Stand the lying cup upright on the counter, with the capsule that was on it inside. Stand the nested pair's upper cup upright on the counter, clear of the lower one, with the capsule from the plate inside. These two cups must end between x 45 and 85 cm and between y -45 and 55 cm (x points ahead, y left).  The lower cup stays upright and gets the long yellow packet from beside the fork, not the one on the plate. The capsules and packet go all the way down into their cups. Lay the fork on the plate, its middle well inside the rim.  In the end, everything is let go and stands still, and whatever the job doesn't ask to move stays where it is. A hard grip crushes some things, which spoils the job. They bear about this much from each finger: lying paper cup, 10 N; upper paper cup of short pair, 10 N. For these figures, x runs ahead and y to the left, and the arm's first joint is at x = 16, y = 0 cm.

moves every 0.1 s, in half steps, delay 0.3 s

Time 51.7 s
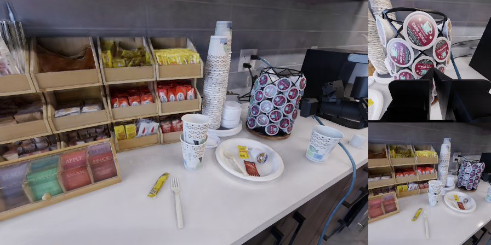C528 R616561414464517592593500537000

hold
hold
hold
hold
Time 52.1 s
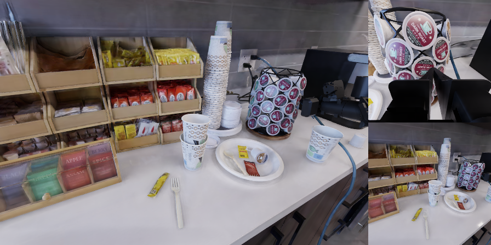C528 R617561415463517591593500538000

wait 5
R504500503
R503500505
R505498505
R507500505
R505498507
R505496507
R505498507500502500500
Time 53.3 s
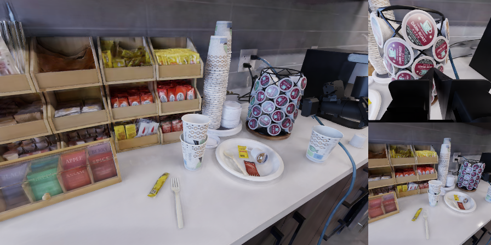C528 R618561415463517591593500538000

R505498505
R503498505
R503498505
R504498501
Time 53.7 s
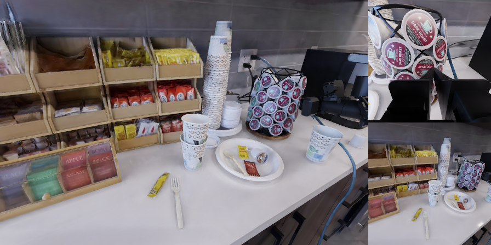C528 R618561417463518591593500537000

R507498495500502500500
R511496492500504500514
R514496490500504500506
R512496488500502500507
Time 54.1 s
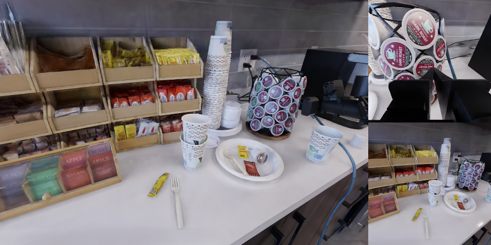C528 R619561417464518591593500537000

R510496487
R508498489500500500507
R504498490500500500515
R504496488500500500517
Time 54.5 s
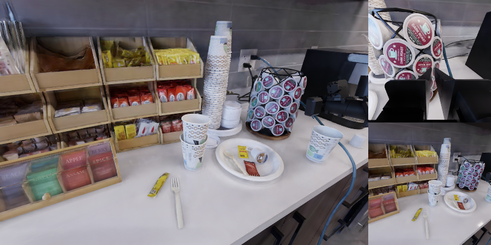C528 R621561415466518592594500535010

R506494489502500500507
R505496491
R503498492
R503496492500500500517
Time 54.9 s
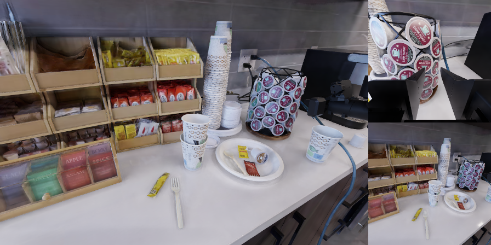C528 R622560413466518592594500535030

R503496492500500500517
R504496490500500500507
R505496491
R504498490
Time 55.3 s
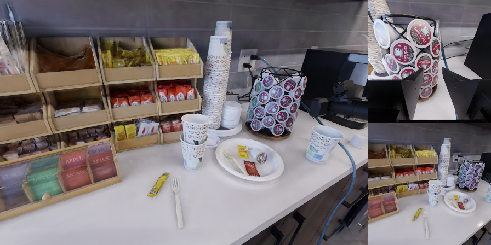C528 R623560411466518592594500535043

R504498490500500500511
R504498490500500500511
R503496492500500500505
R501496494
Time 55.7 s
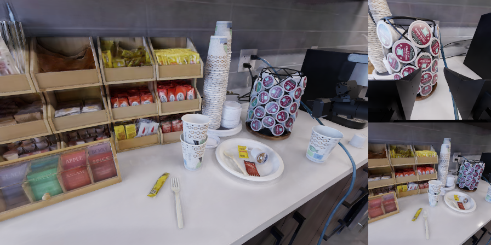C528 R624560410466518592594500535048

R501496496
hold
hold
hold
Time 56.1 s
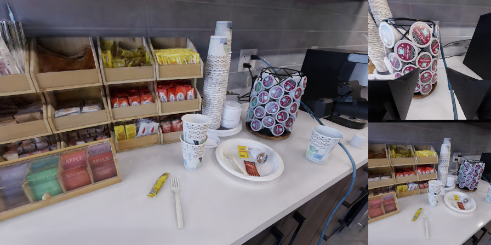C528 R624559408466518592594500535055

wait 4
R502500502
R507504507498502502500
R512506514494506501500
R519510521490508500500
R528512527486510502500
R534516532482512501500
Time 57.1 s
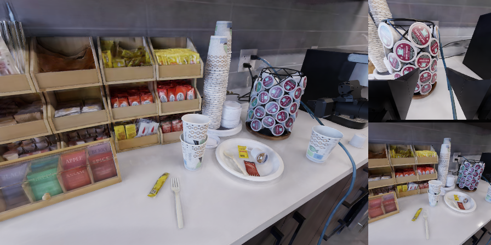C528 R625559409466519592594500534055

R541518535479514503500
R545522533475514502500
R550524532473516502500
R552526528471518502500
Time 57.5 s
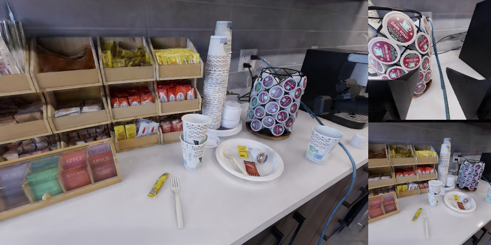C528 R631562414473528592596504527055

R555526525471518502500
R557526521469518503500
R560528515469520503500
R562528508467520501500
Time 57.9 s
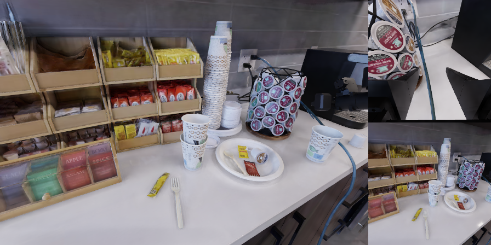C528 R641567420483545588599509515055

R562526502465520501500
R560526493465520503500
R557522487467518503500
R556522480467518501500
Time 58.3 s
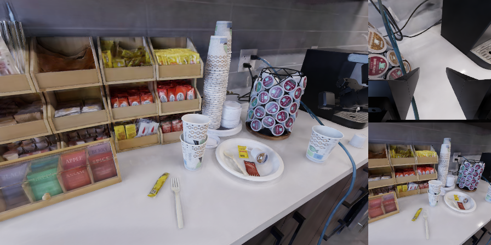C528 R653573423493563577599511499055

R553518474467518501500
R552516468467518501500
R546512465467516501500
R542510464471514502500
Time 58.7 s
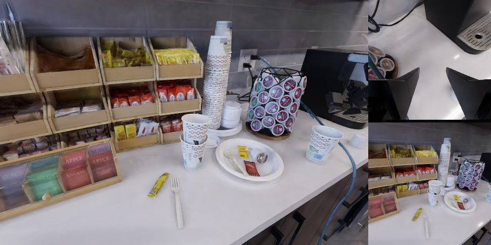C528 R664577419501580560598510484055

R536508461473512502500
R532506461476512500500
R528502464478510501500
R523504467480508501500
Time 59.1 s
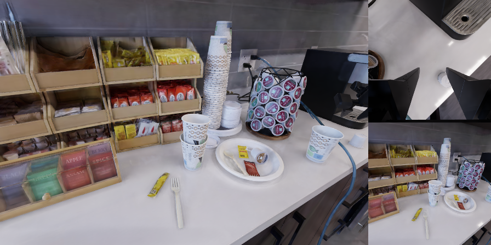C528 R673579412506591542596506472055

R519502471482508501500
R514502476486506500500
R511500481490504500500
R506502489494502501500
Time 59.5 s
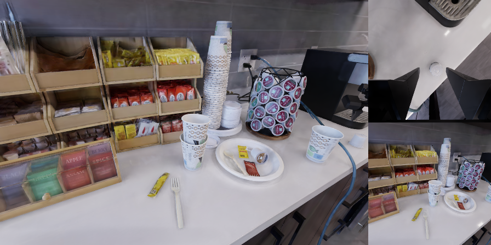C528 R678579405508596527594502466055

R503502496
hold
hold
hold
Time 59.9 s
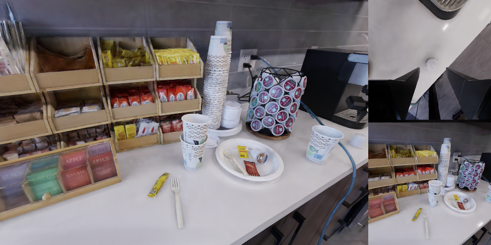C528 R680579402508597521593500463055

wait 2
R500506500
R500514498496500501500
R501520496493500503500
R501524496493502503500
R499528496491502503500
R499530494491500503500
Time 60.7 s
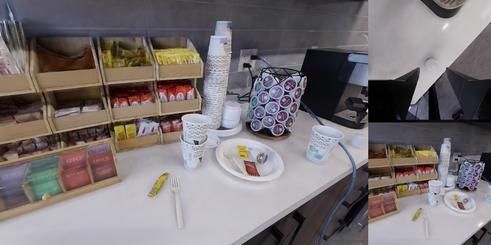C528 R680581402508598519593500463055

R501528496493500503500
R501528496495500503500
R500526500
R500526500496500501500
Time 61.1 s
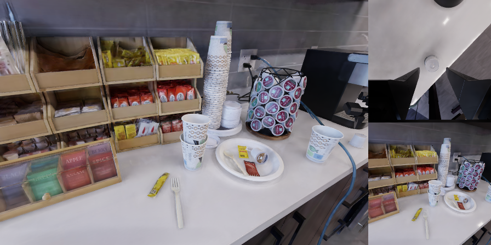C528 R680586401506599514593500463055

R502522500
R502518502
R500514502
R500512500
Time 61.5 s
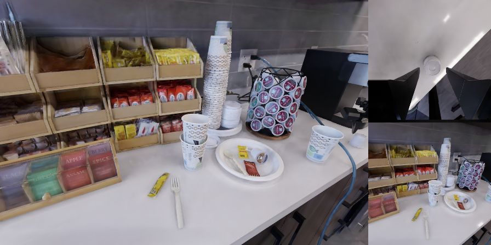C528 R680592401505599511593500462055

R502506498500500500495
R502502500500500500495
R500502500500500500495
R500500500500500500495
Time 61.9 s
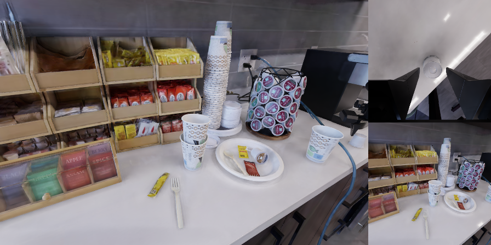C528 R680594401505599511593500463054

R500498498500500500495
R502500498500500500495
R500500500500500500495
R500500500500500500495
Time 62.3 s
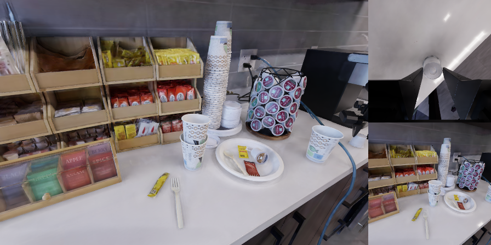C528 R680595401505599511593500463042

R500498500500500500495
R500500500500500500495
R500500500500500500495
R500500500500500500507
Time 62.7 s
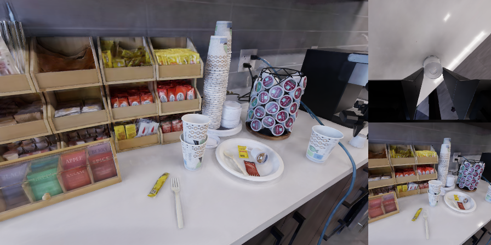C528 R680594401505599511593500463037

hold
R500496498
R500490500
R500484498502500498500
R500478500
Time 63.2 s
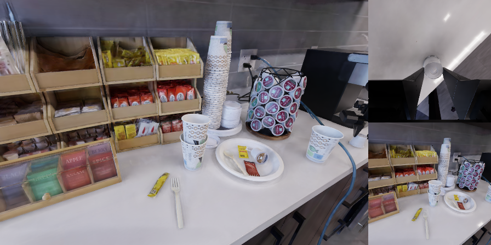C528 R680594401504599511593500463036

R500476500
R498474500502500500500
R498478500504500499500
R500480500
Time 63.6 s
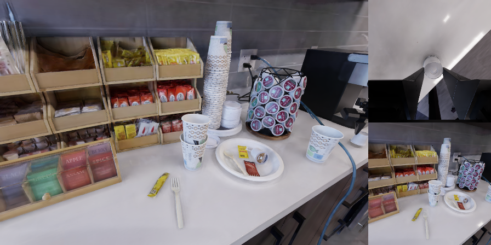C528 R680591401505599512593500463036

R500482498
R500482500
R500490500
hold
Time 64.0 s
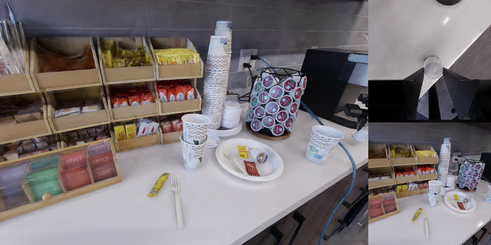C528 R680587401506599514593500463036

hold
hold
hold
hold
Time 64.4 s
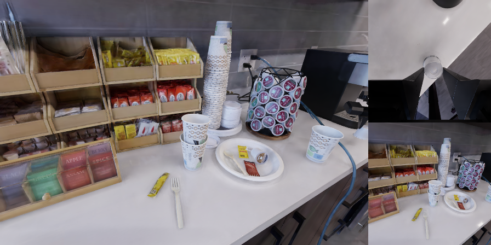C528 R680585401506599514593500463036

R470486499500494500500
R394444494502478500500
R312402473502460500500
R265378437502446500500
R272384402502444500500
R319408391502450500500
R390444416500468500500
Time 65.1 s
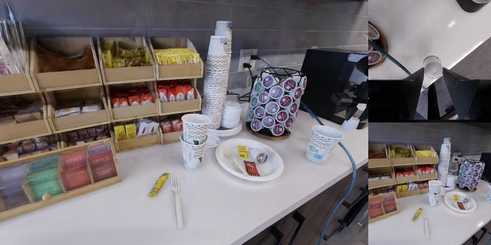C528 R655571397503599516598500481036

R457478461500488500500
R493496491
hold
hold
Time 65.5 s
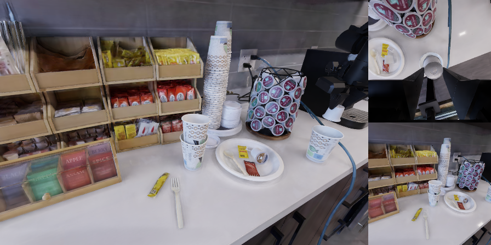C528 R623554380498598517599500510036

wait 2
R500508500496500499500
R500514500494500499500
R500520500492500499500
R500524500490500498500
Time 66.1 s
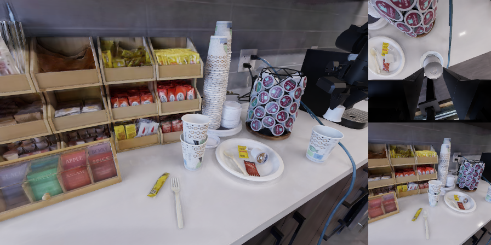C528 R623554380498599517599500510036

R500528500490500500500
R500528500490500500500
R500528500490500498500
R500530502490500498500
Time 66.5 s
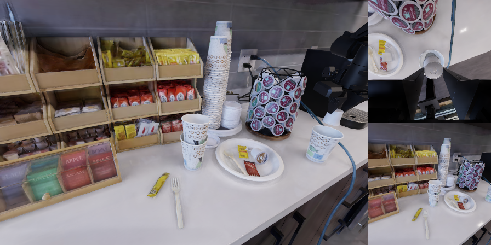C528 R624558379499599511599500510036

R500528502492498499500
R500528502494500499500
R500528502494500499500
R497528504
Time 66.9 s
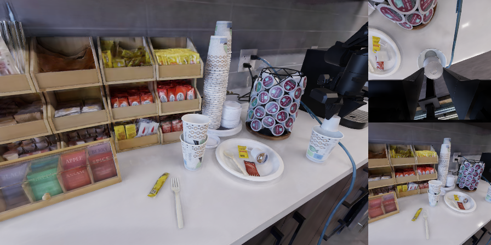C528 R624564379500600505599500510036

R497528504496500501500
R499530504
R500530502
R500528502
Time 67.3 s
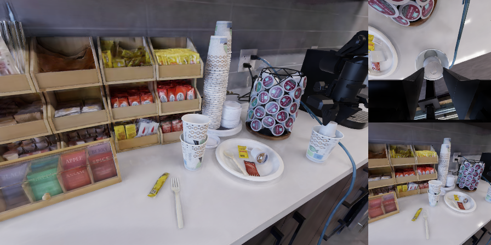C528 R624570380500600501599500510036

R500526502
R500528500
R498526500
R498522500
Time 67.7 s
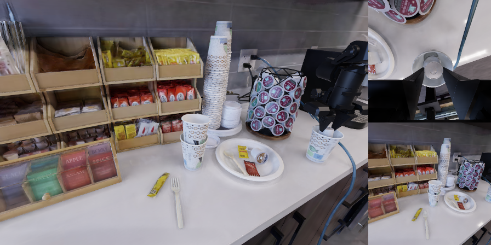C528 R624576380500600500600500510036

R500520500
R500520500
R498518498
R498516498
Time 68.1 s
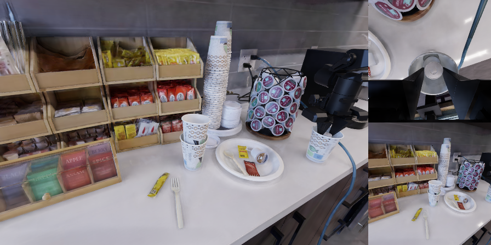C528 R624581380500600500600500510036

R498514500
R498512500
R500506500500498500514
R500502498498498500507
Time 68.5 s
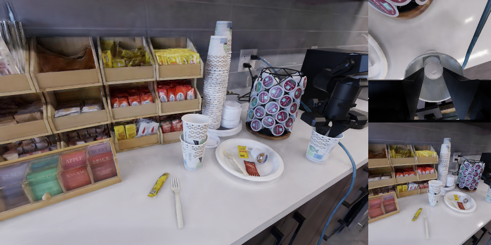C528 R624584380500600500600500510036

hold
hold
hold
hold
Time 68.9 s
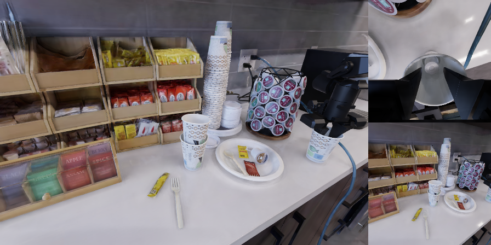C528 R624585379500600500599500510044

hold
R500494500
R500488500
R500480500
R500476500
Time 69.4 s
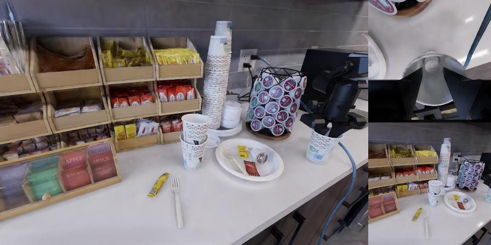C528 R624585379500600500599500510042

R498472500
R498470500
R500472500
R500472500
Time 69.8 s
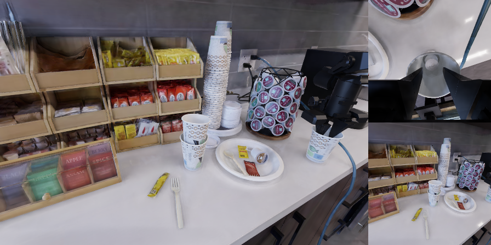C528 R624581380500600500599500510042

R498472498502500500500
R500472498
R500470500506500501511
R500470500506500501511
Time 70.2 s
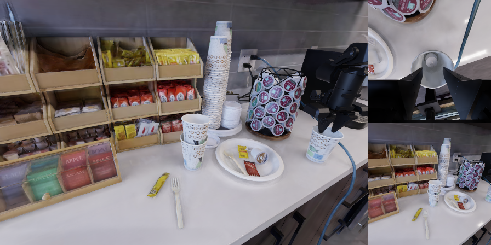C528 R624575380500600500599500510042

R498472500506500501512
R498472500506500501505
R498472500508500501512
R500470500508500501508
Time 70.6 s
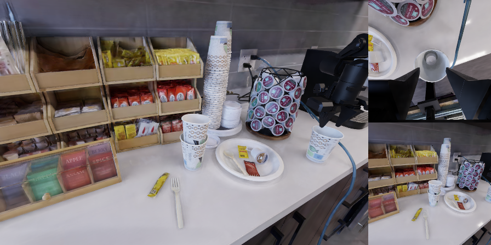C528 R624570380500600503599500510055

R500470500508500501512
R500470500508500499506
R500472500506500499511
R500472500506500501506
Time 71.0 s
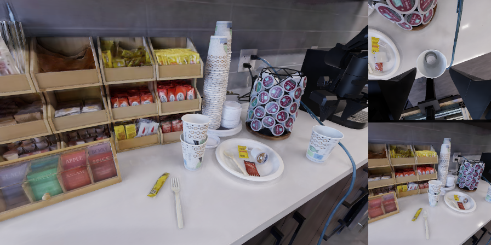C528 R624564380499600508599500510070

R500476498504500501509
R498482500504500501500
R498490500
R500496500
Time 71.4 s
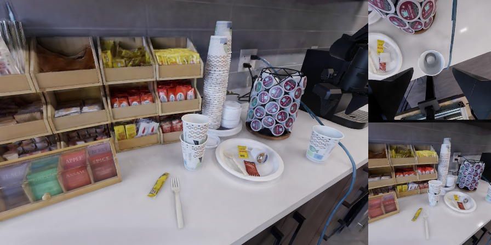C528 R624559380499599512599500510082

hold
hold
hold
R495500503
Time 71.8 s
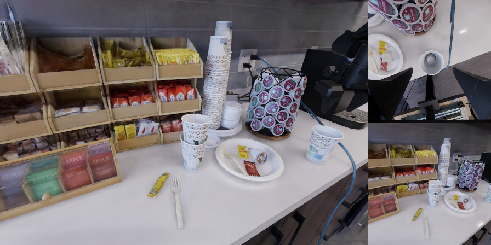C528 R624557380499599514599500510085

R487502508506496501500
R473506518510494502500
R458510526514490504500
R443510530516486504500
R428512533519484505500
R414512535523482508500
R402512533525480510500
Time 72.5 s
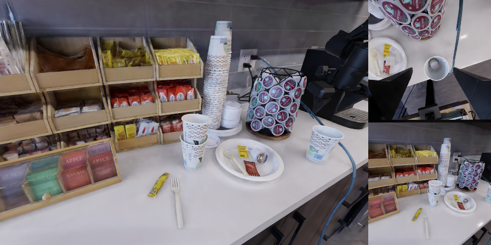C528 R617559384496598521599500516085

R390510528526478512500
R381506522528476514500
R373504513530474517500
R366500501530474517500
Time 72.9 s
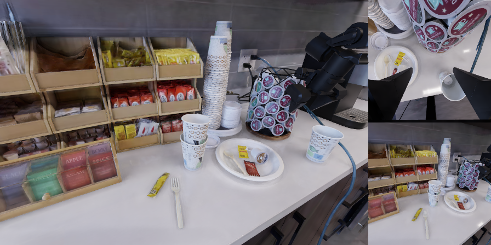C528 R599561390487593535596502529085

R364498489529474519500
R366494477527472520500
R369490468525472522500
R375488456525472524500
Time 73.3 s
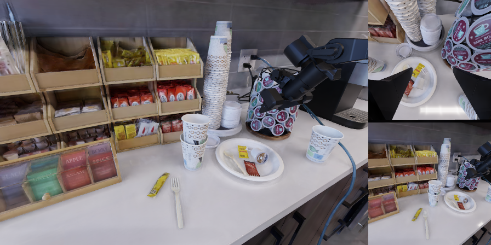C528 R573562392469582549588505546085

R383486447523474524500
R394484441521476523500
R403484436517476521500
R417482435515478521500
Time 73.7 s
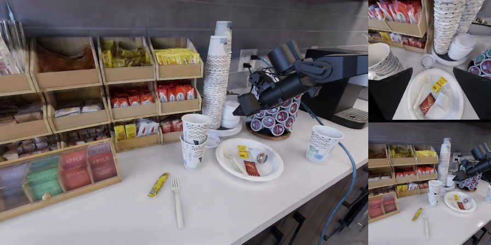C528 R547561385448566554577508564085

R431484439513480518500
R444484445512484516500
R457488453508486513500
R471490465504490511500
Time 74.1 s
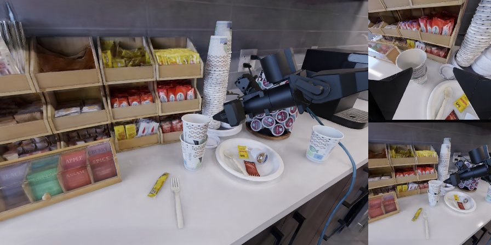C528 R529557372430550551564511576085

R485494479503494507500
R493498491
hold
hold
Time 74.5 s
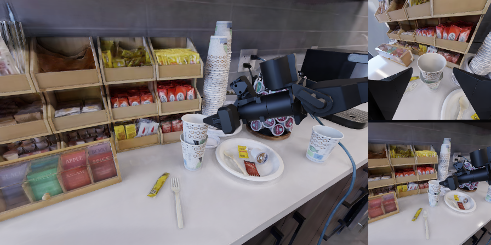C528 R521555364422541547556512582085

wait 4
R498508502
R495514503
R491520503500500498500
R491524505
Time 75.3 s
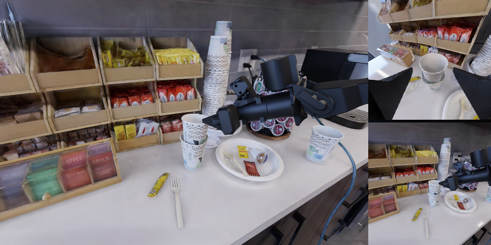C528 R520555364422540547556512582085

R491526505
R489526506500500498500
R487526506
R489524506503500496500
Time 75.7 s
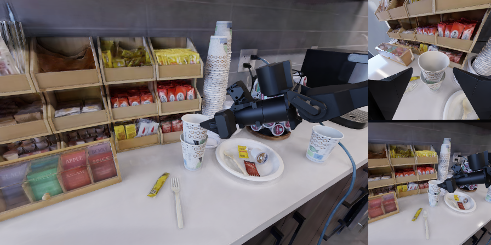C528 R519559364422541547556512582085

R486522510
R484518510
R480514511
R478510511
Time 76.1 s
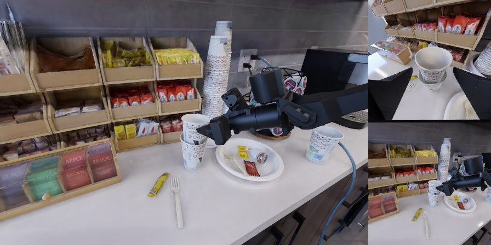C528 R517564366422542548556510582085

R480512513
R480508513
R484508512
R484508510
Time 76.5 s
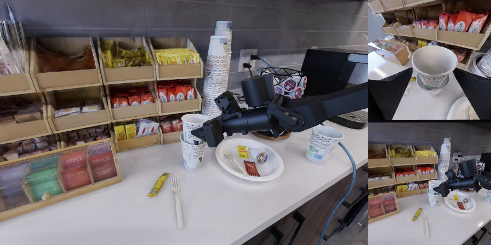C528 R513566368423542548556509582085

R489506506
R491502505
R496502501500500500495
R498502500500500500495
